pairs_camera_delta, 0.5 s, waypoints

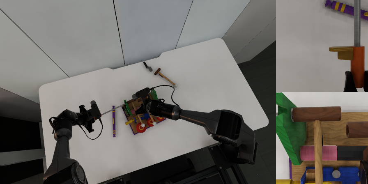R 43 78 824, -13 5 99, 90 -41 14, 8. L -241 142 810, 22 15 96, 43 87 -23, 15. Camera 916, 0 -31 -95

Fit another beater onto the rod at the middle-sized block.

R: position x=-4 y=-4 z=+9 rotation rx=+0.5 ry=-0.1 rz=+0.0 grip=-8 | L: rotation rx=+0.0 ry=+0.0 rz=+0.1 grip=-15
